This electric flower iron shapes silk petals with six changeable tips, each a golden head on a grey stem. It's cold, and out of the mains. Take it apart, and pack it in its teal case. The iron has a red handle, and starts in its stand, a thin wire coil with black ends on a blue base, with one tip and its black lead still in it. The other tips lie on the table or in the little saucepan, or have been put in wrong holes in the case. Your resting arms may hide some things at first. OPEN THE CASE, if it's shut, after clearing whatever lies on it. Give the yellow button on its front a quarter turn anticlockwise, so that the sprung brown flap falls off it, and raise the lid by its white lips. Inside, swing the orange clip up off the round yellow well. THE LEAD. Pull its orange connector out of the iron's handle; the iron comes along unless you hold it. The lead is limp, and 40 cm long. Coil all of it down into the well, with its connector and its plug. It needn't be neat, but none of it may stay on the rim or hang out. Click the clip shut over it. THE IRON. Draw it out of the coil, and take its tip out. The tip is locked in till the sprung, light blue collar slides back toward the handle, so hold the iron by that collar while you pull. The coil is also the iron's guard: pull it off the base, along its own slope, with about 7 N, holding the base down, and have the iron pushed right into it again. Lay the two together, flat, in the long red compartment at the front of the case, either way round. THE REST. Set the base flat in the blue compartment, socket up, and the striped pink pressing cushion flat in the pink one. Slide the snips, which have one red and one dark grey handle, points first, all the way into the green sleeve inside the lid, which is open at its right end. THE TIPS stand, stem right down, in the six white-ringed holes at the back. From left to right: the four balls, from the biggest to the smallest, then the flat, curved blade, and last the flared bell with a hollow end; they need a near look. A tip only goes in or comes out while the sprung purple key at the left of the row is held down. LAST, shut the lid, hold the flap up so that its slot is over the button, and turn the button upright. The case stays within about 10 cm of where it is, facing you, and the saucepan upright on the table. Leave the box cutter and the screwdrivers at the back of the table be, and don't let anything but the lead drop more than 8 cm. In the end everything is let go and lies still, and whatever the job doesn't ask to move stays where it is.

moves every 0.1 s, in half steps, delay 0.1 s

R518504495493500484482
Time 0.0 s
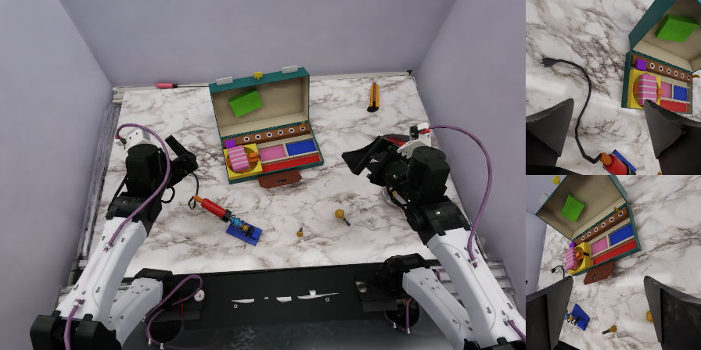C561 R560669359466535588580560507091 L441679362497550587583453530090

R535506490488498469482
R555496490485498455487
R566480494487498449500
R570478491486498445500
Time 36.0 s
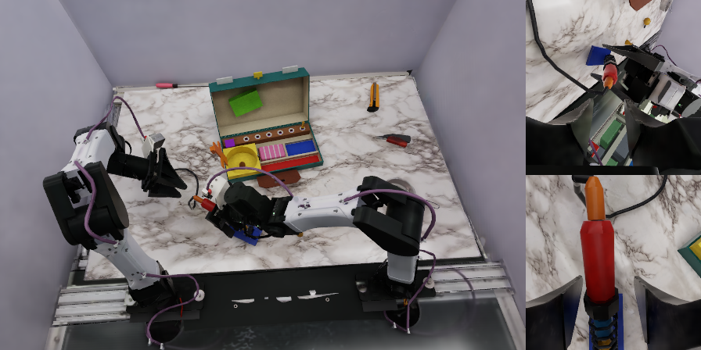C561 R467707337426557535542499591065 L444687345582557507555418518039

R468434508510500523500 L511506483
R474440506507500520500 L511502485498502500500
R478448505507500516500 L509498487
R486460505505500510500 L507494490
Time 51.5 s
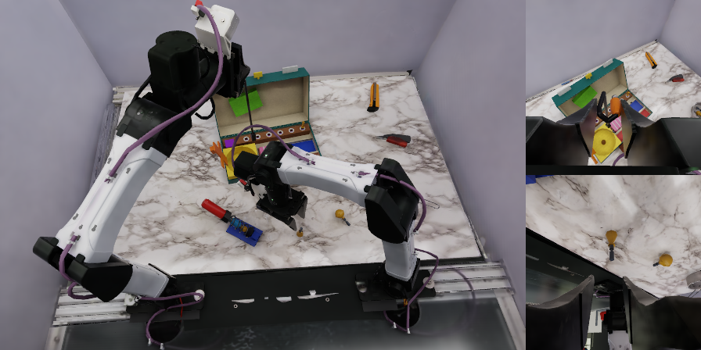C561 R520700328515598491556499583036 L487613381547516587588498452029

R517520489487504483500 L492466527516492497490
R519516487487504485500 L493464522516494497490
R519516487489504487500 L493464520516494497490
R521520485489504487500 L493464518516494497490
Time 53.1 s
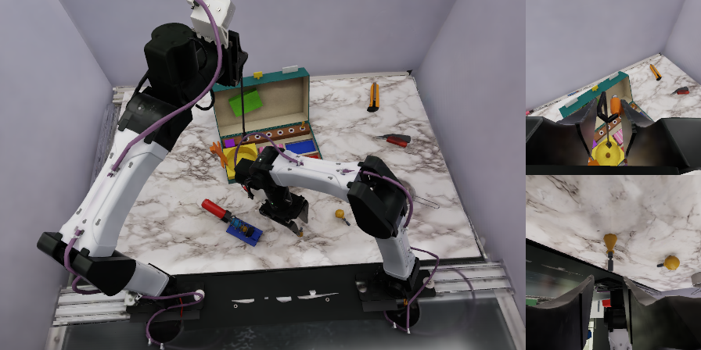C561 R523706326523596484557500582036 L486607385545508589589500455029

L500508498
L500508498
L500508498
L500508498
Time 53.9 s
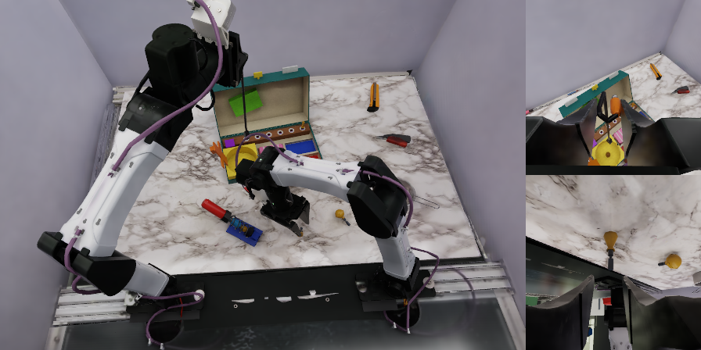C561 R524706326524596482558501582036 L486608385545509589589500455029

R496498502
R496498502 L500498496
R498498502 L500496498
R496498502 L500496498
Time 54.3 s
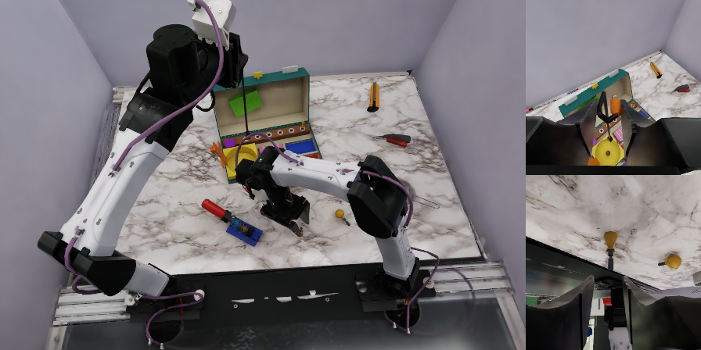C561 R524706326524596482558501582036 L486609385545510589589500455029

R496498502 L500496498
R498498502 L500496498
R498498502 L500496498
R498498502 L500496498
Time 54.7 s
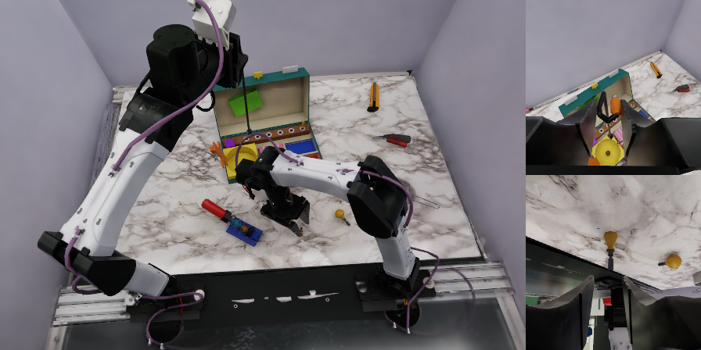C561 R524706326524596482558501582036 L486609385545510589589500455029

R498498502 L500496498
L500496498
L500496498
L500496498
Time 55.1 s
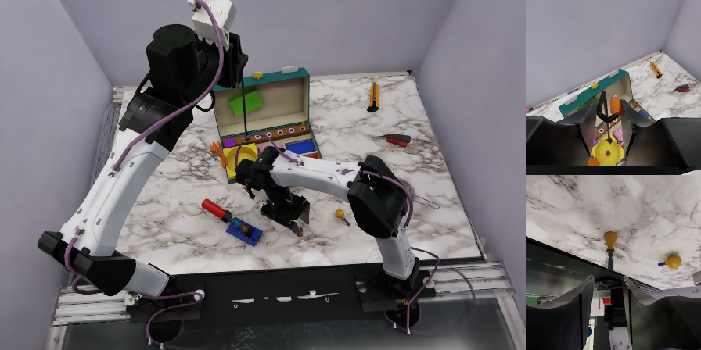C561 R524706326524596482558501582036 L486609385545510589589500455029

L500496498
hold
hold
hold
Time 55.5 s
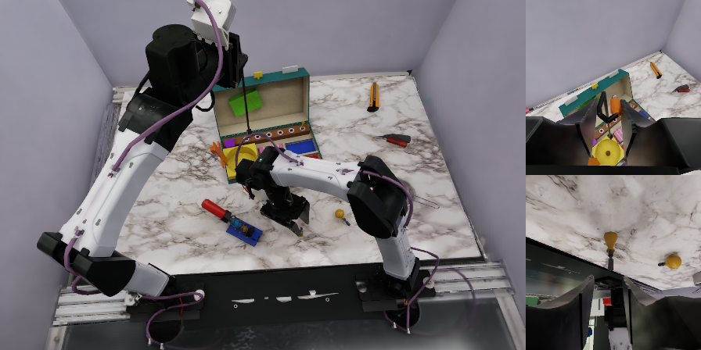C561 R524706326524596483558501582036 L486609385545510589589500455029

hold
hold
hold
hold
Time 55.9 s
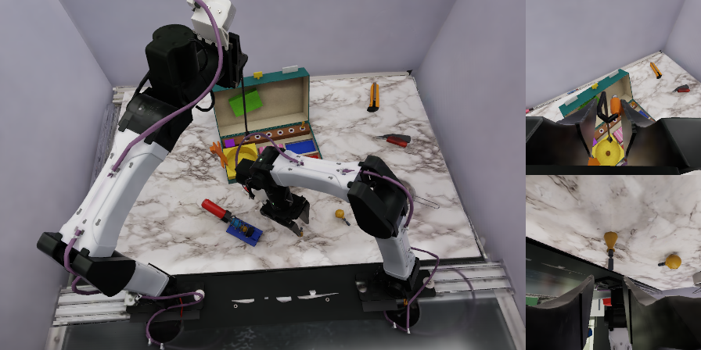C561 R523706326523596483558501582036 L486609385545510589589500455029

hold
hold
hold
hold
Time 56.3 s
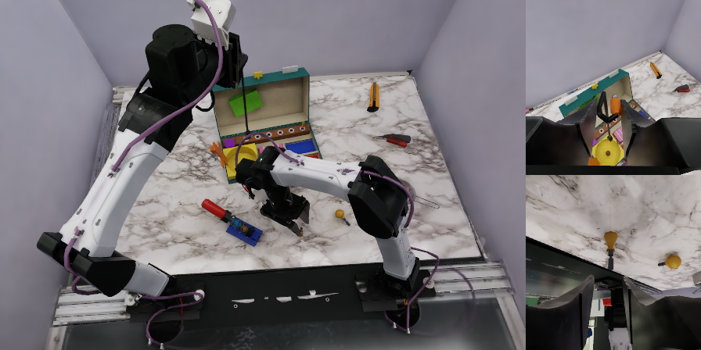C561 R523706326523596483558501582036 L486609385545510589589500455029

hold
hold
hold
hold
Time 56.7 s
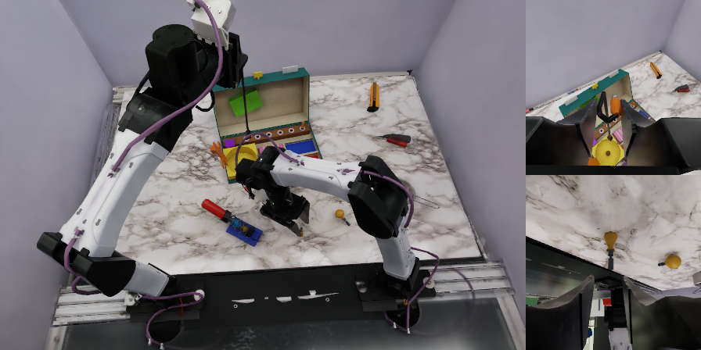C561 R523706326523596483558501582036 L486609385545510589589500455029

hold
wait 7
R496514504502500502500 L497500490
R495528508504498504500 L495502482
R500536506502500500500 L492504474
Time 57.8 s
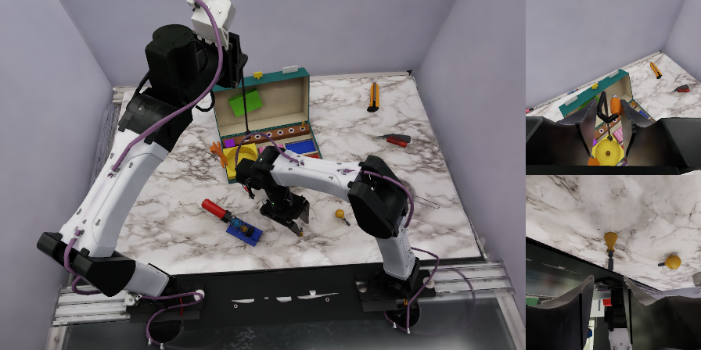C561 R523706326522596483558501582036 L486608385545509589589500455029

R510542499 L488512471
R514544497497500492500 L490518473
R514546495497500492500 L492524476
R510538497498498494500 L497526478
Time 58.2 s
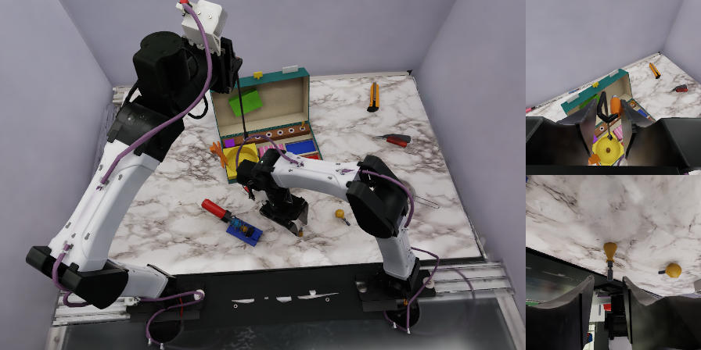C561 R523709327520597484558501581036 L484607380545508589589500455029

R512534495497498492500 L497526478
R512528495495498492500 L496524476
R512526495495498490500 L496524476
R514526495495498490500 L496524476
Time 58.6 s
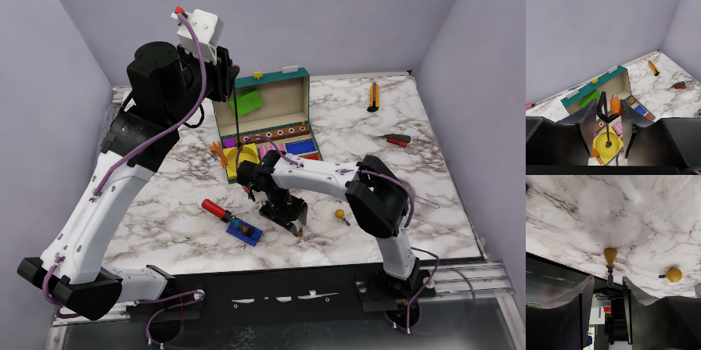C561 R522711327519597485558501581036 L482608375545508589589500454029

R514524495495498490500 L496524476
R514522495495498490500 L499532488498498500490
R510516497497498492500 L502542498500498500490
R506506500 L506554506
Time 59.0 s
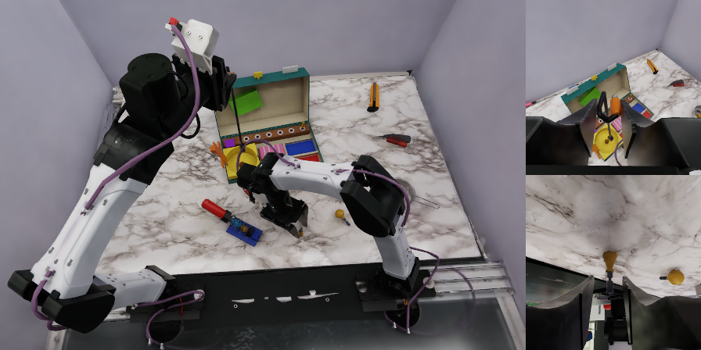C561 R523713326523596483558501582036 L481609371545507589589500454029

L509552511
L509540509
L507528508
L504520504502500498490
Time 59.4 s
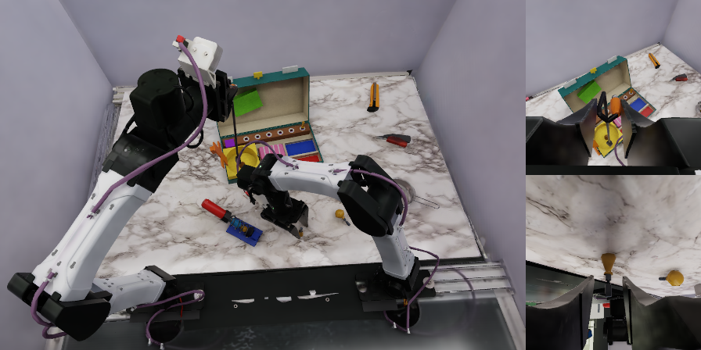C561 R524714326524596483557500582036 L481617371545509589589500455029

L504520504
L506522504500500500490
L506528504
L506532504496500502490
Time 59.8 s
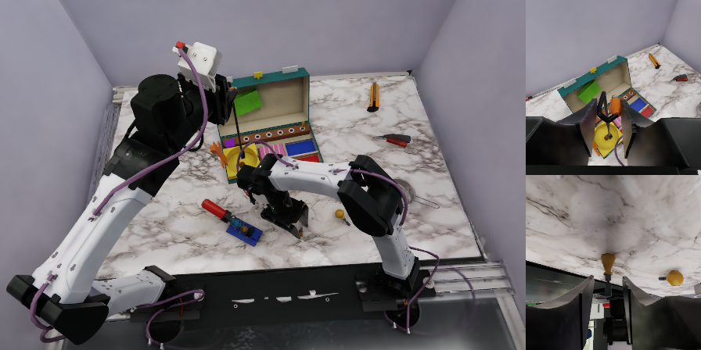C561 R524714327524596483557500582036 L481618371545508589589500455029

L506528504
L506522504
L506518504
L506516504
